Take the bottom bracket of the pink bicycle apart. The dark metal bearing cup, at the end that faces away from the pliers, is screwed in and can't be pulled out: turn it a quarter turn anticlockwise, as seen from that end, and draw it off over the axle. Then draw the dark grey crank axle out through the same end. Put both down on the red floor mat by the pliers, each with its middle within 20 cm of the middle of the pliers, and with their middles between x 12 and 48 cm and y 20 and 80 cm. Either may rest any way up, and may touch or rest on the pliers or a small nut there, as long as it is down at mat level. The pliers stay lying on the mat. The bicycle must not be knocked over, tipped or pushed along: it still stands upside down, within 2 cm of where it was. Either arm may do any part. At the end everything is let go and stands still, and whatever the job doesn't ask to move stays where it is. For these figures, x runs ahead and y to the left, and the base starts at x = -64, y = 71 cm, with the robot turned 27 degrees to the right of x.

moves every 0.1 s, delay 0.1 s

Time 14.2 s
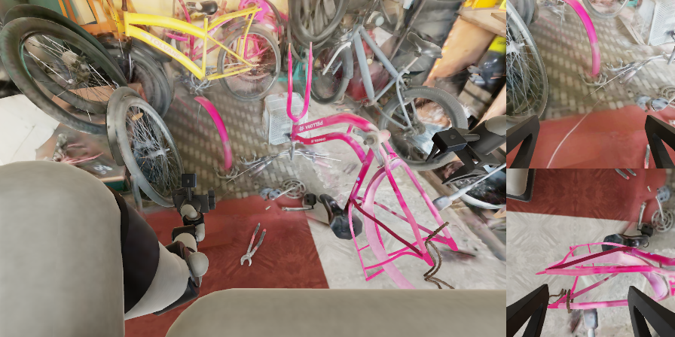C546 R609613358468594508482486597063e622548266 L450672395501535594600500499089e468596291

B514486509
B514485509
B514485509
B513485509
B513485509
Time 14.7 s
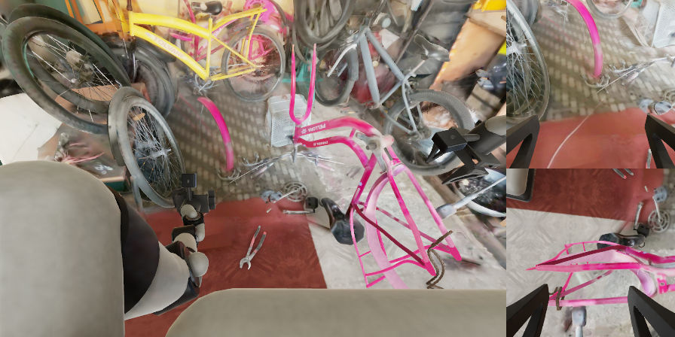C546 R609613358468594508482486597063e622548266 L450672395501535594600500499089e468596291

B513485510
B513486510
B514486510
B514486509
B514485509
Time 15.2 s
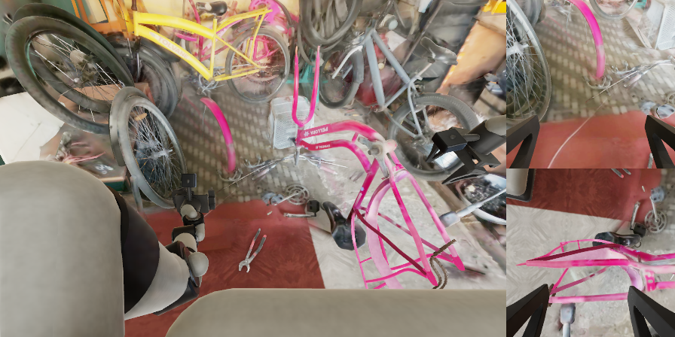C546 R609613358468594508482486597063e622548266 L450672395501535594600500499089e468596291

B514485509
B513485510
B513485510
B513485510
B513485510
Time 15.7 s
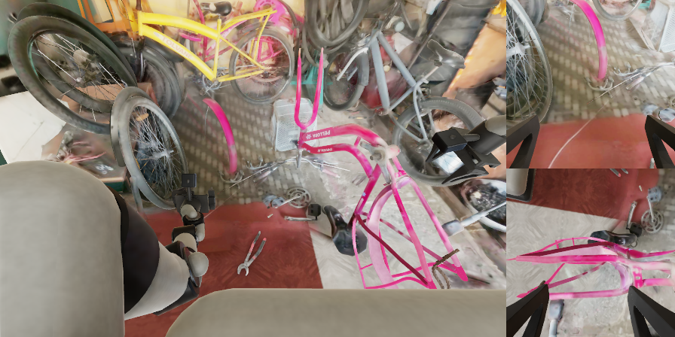C546 R609613358468594508482486597063e622548266 L450672395501535594600500499089e468596291

B514485509
B514486509
B514486509
B513486509
B513485509
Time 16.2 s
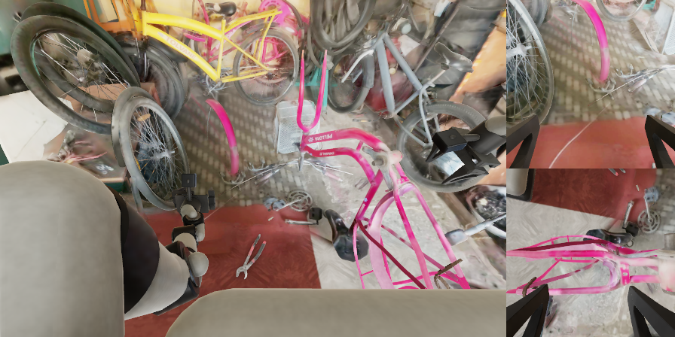C546 R609613358468594508482486597063e622548266 L450672395501535594600500499089e468596291

B513485510
B513485510
B514485510
B514485509
B514485509
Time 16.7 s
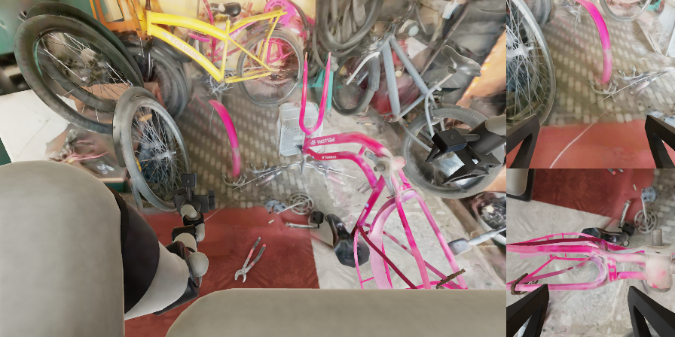C546 R609613358468594508482486597063e622548266 L450672395501535594600500499089e468596291

B513485509
B513486509
B513486510
B513486510
B513485510
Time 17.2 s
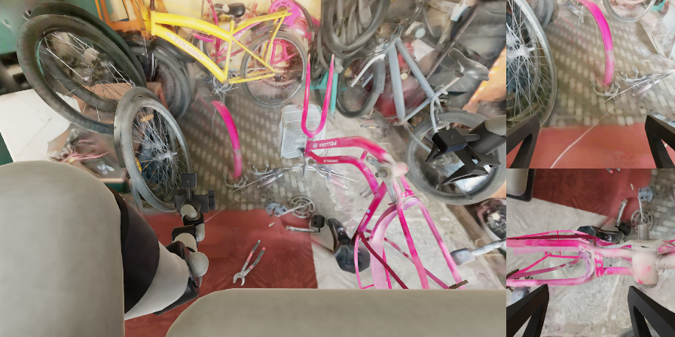C546 R609613358468594508482486597063e622548266 L450672395501535594600500499089e468596291

B513485509
B513485509
B514485509
B514485509
B514485510
